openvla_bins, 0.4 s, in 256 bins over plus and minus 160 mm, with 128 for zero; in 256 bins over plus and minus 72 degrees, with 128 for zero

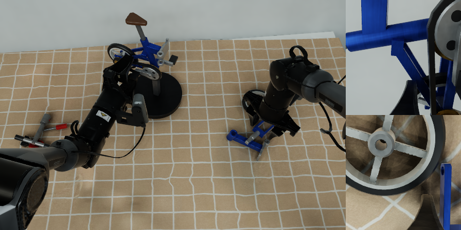R 226 32 848, -1 53 85, 71 60 -37, 49. L -99 -104 793, 38 -81 46, 6 51 86, 63. Camera 776, 0 -48 -88

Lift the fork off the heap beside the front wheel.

128 128 127 128 128 128 125 128 128 128 128 128 128 162
